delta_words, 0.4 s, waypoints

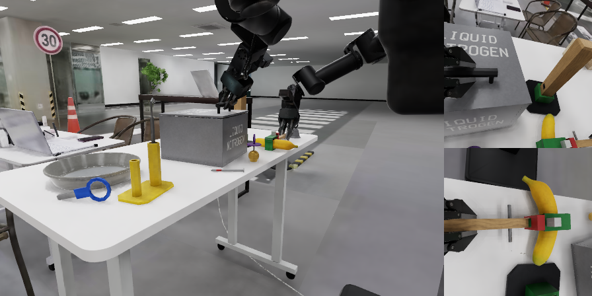R 272 211 1129, -26 87 -42, -85 1 53, 16. L 12 53 875, -33 70 63, 69 64 -34, 15. Camera 240, 0 23 97, 100 0 0

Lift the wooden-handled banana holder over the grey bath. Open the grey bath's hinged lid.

R up 90 away 10 tipaway 1 close 12 L left 20 up 60 away 10 tipnear 3 tipright 7 close 15
